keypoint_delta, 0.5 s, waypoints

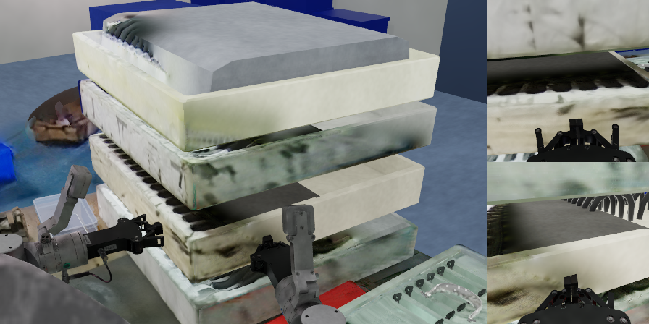R 45 524 810, -25 0 97, 97 0 25, 0. L -146 513 839, 86 2 50, 50 -1 -87, 0. Camera 703, 0 42 91, 100 -1 0

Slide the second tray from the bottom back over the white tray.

R503500502500500501500500501 L507499500501500500501500500
